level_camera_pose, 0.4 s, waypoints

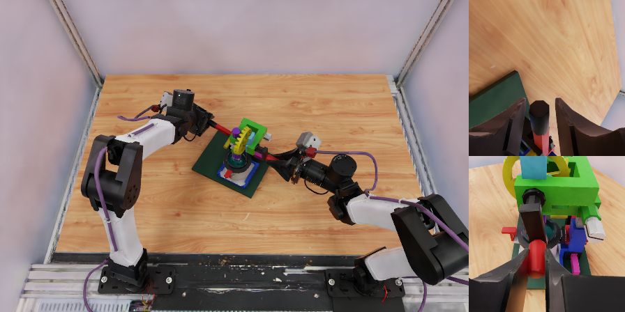R 90 780 461, -86 -1 50, 50 -3 86, 17. L -104 856 656, 17 68 71, 49 -69 54, 32. Camera 954, -2 86 52, 100 2 0
R523695365414499550550497586017 L474714414517568571549431554032

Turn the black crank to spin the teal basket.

R523695365413499550550497586005 L474714414517568571549431554033
